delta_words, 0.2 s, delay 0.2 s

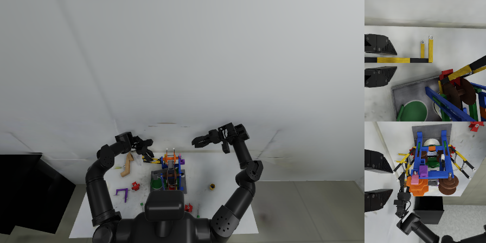R 102 864 575, -81 58 -2, -58 -81 -2, 34. L -225 1150 625, 41 91 -4, -9 -1 -100, 24. Camera 1232, 2 74 67, 100 -2 0

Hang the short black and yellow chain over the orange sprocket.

R right 0 tipaway 0 open 1 L right 5 down 9 away 1 tipaway 0 close 1
